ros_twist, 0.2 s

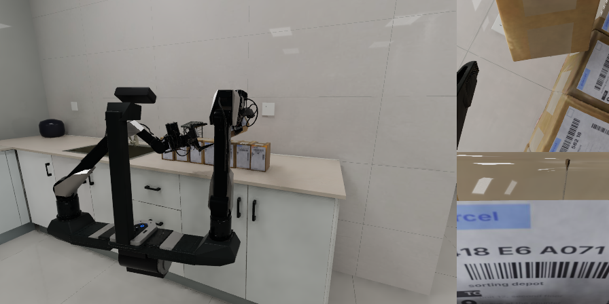R 407 -300 241, 84 28 -47, -29 -49 -82, 82. L 361 -184 202, 58 -79 19, -23 -39 -89, 105. Camera -737 -523 371, 95 20 -22, 21 -98 0

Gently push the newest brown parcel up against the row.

right_twist: {linear: {x: -0.001, y: -0.103, z: 0.053}, angular: {x: -0.38, y: 0.09, z: -0.04}}
right_gripper: {position: 0.062}
left_twist: {linear: {x: -0.001, y: -0.003, z: 0.000}, angular: {x: 0.00, y: 0.00, z: 0.00}}
left_gripper: {position: 0.106}
